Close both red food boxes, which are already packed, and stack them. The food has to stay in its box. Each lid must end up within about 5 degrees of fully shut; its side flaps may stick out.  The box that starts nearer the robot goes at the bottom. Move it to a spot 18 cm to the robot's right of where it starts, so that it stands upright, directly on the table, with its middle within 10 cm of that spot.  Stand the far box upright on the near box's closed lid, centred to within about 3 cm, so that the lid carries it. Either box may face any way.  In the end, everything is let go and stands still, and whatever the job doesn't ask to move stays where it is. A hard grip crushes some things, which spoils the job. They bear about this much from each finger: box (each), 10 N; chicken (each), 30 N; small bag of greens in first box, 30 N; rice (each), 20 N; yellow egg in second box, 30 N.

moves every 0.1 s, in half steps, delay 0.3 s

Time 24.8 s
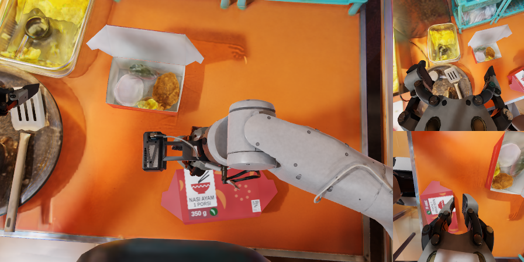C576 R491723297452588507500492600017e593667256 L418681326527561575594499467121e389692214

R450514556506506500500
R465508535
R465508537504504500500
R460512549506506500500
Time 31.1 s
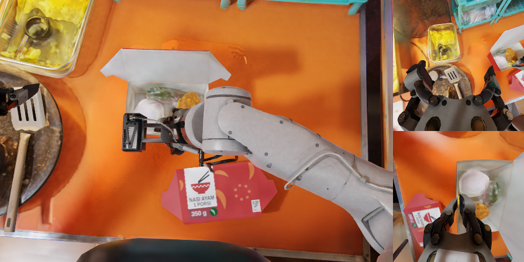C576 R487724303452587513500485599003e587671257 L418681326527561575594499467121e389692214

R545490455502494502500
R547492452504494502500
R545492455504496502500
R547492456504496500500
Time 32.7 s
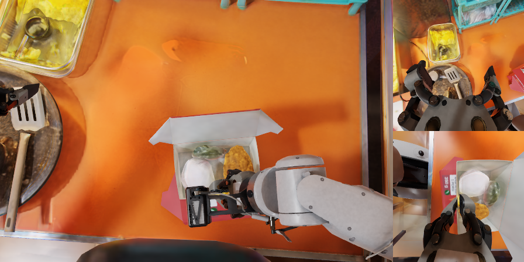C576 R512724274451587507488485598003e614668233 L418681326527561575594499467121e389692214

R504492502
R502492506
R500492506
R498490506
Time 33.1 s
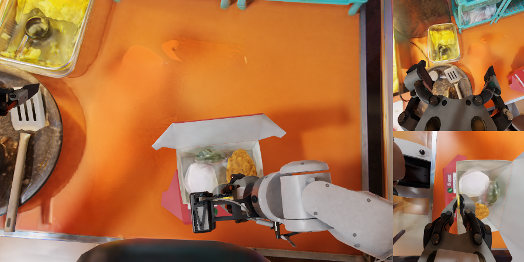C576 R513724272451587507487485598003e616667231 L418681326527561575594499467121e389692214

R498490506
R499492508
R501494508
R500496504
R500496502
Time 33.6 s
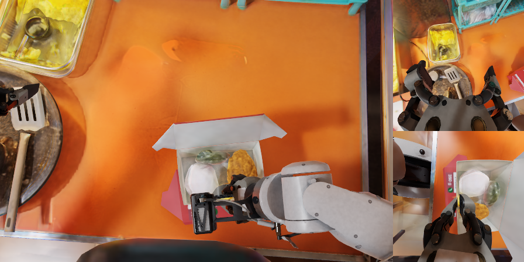C576 R513724272450586508487484598003e616667231 L418681326527561575594499467121e389692214

hold
hold
hold
hold
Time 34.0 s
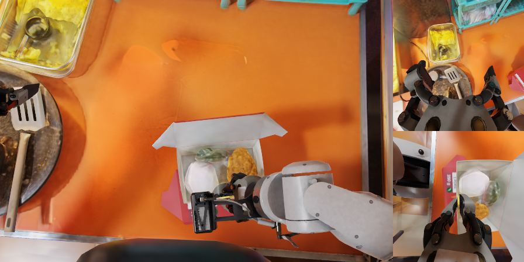C576 R513723273450586508487483598003e616667231 L418681326527561575594499467121e389692214

R499502482
R498504470
R497508462
R500506476
R500508480
R501510482
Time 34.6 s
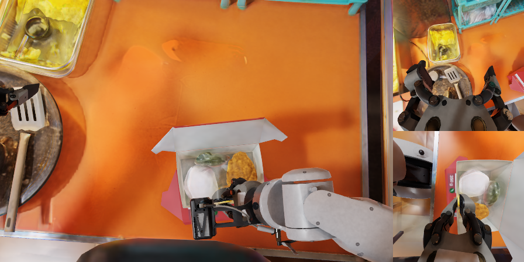C576 R513723269450586509487482598003e617667229 L418681326527561575594499467121e389692214

R498512480
R499510484
R499512488
R499516492
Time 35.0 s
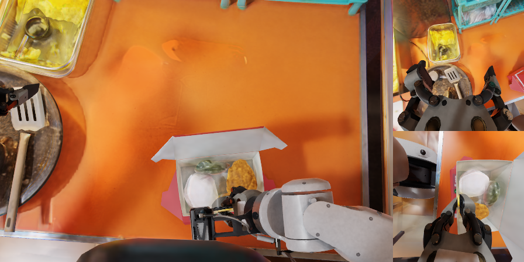C576 R513724266450586509487483598003e618667228 L418681326527561575594499467121e389692214

R500518494
R500512496498500500513
R500506498498500500513
R500504498498500498509
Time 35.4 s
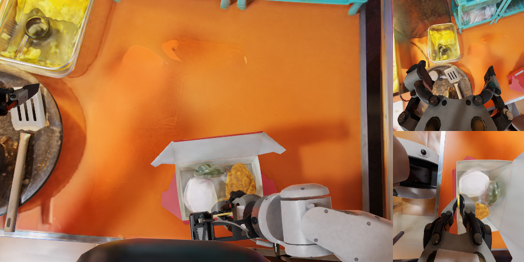C576 R513726265450586509487482598003e618667227 L418681326527561575594499467121e389692214

R500506498
R500504498
R500504498
R500504496
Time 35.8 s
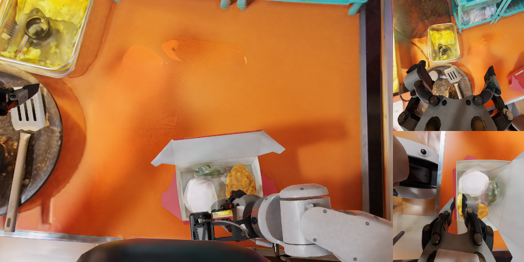C576 R513727265451586509487483598015e618668227 L418681326527561575594499467121e389692214

R500502498
R500502498
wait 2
R502472496
R502442494
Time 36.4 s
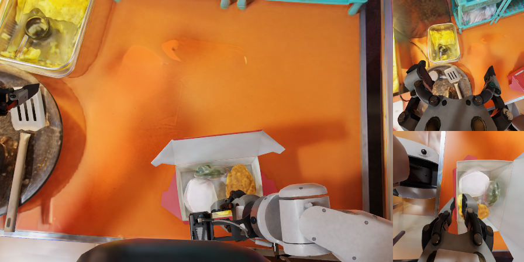C576 R513727264451587508487483598015e618667228 L418681326527561575594499467121e389692214

R499408514498500500540
R500390530492500501540
R498380548490500501531
R498382556488500499512
R495392571488498499500
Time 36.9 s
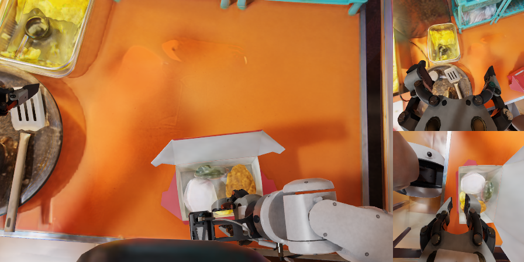C576 R513712264451587502487491599047e617663232 L418681326527561575594499467121e389692214

R492400583488498499500
R490434585e464446555
R486466583e471452540
R492486577
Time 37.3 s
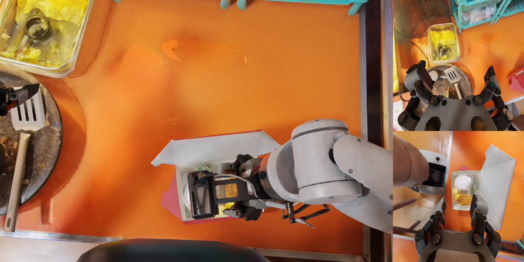C576 R513692275453587490486503599059e611655243 L418681326527561575594499467121e389692214

R494490549
R493512543
R494534549e483484517
R495530536e489474511
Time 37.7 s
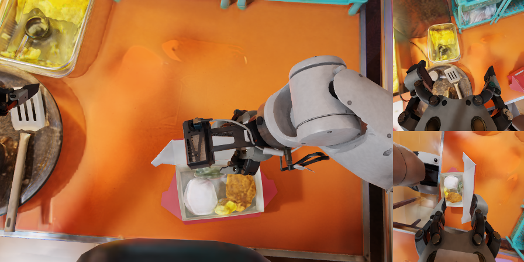C576 R511687290452587491486503599059e605648251 L418681326527561575594499467121e389692214

R503540510
R503556492
R509542457
R511512433
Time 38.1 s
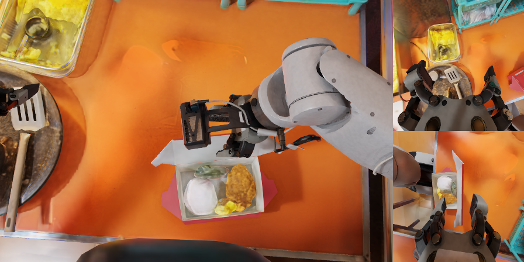C576 R510693296452587491486502599059e604647252 L418681326527561575594499467121e389692214

R509496453e526484476
R509500453e526484474
R512506441
R508506449
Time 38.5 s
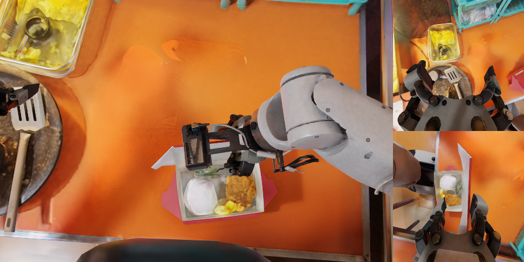C576 R511699287452587490486503599059e608649248 L418681326527561575594499467121e389692214

R510516451
R510526443
R508524449
R507528461
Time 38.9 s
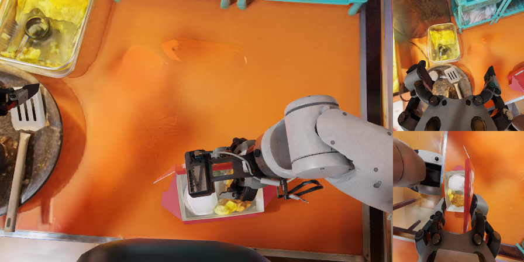C576 R512700277452587491486502599059e612648243 L418681326527561575594499467121e389692214

R506532469
R506532469
R504522480
R503486490
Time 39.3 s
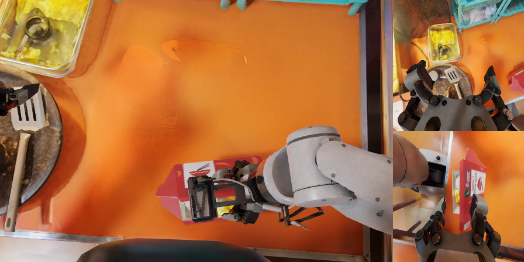C576 R513706268452587491486502599059e615650239 L418681326527561575594499467121e389692214

R502452498
R500458504
R500484506
hold
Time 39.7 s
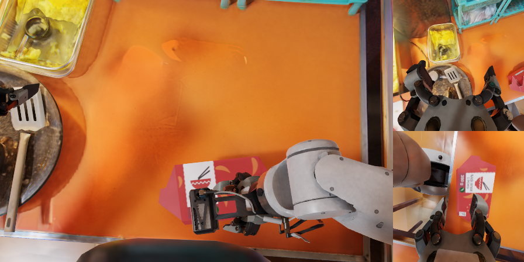C576 R514705265452587489486504599059e616650238 L418681326527561575594499467121e389692214

hold
R513486509
R525476518
R543462535
R553452542
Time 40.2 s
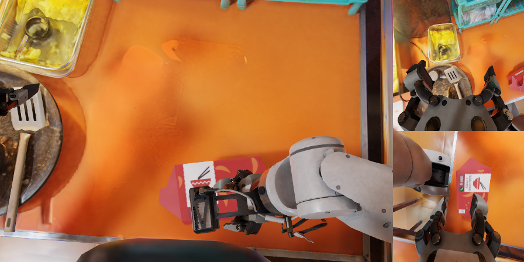C576 R514702265452587490485503599059e617648237 L418681326527561575594499467121e389692214

R560446548
R562444548
R551452542
R541460535
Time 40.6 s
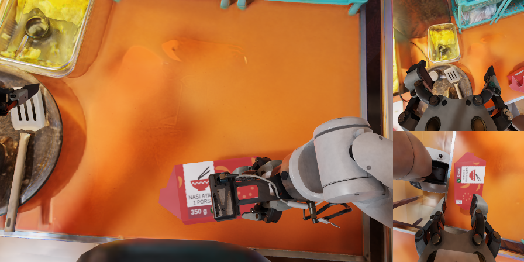C576 R524694272452587489485504599059e619645233 L418681326527561575594499467121e389692214

R521478518e503480492
R509490509e504484494
R504498504
R502498504
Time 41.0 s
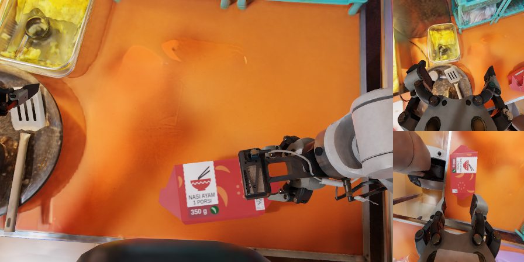C576 R532687278452587491486503599059e621642231 L418681326527561575594499467121e389692214

hold
hold
hold
hold
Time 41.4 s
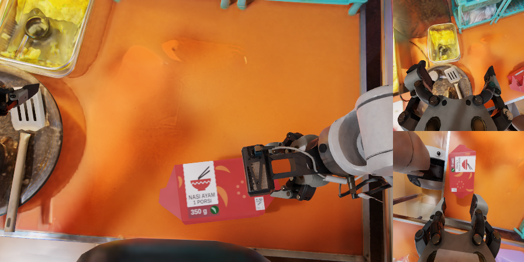C576 R532686278452587491486503599059e621641231 L418681326527561575594499467121e389692214

hold
hold
hold
hold
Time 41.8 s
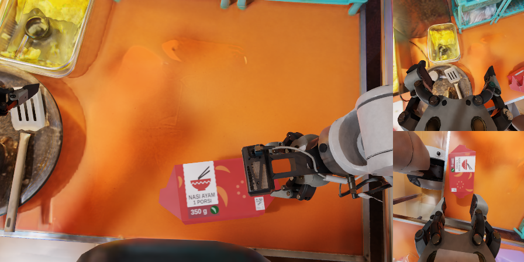C576 R532686278452587491486503599059e621641231 L418681326527561575594499467121e389692214

hold
hold
hold
hold
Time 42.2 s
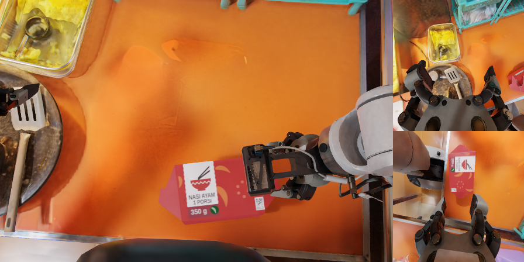C576 R532686278452587491486503599059e621641231 L418681326527561575594499467121e389692214

hold
hold
hold
hold
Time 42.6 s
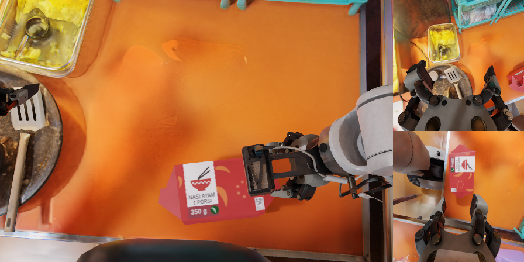C576 R532686278452587491486503599059e621641231 L418681326527561575594499467121e389692214

done
